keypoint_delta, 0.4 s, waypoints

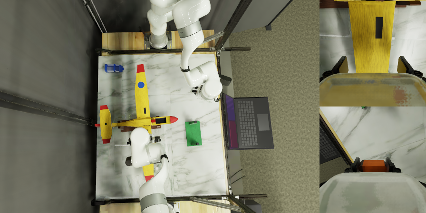R 250 1120 248, 9 99 7, -93 5 36, 54. L -75 1127 -3, 1 100 -9, 100 -1 9, 88. Camera 1284, 0 98 17, 100 0 0

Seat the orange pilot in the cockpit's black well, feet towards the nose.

R473455520470500511549497489 L500500500504500501496500499
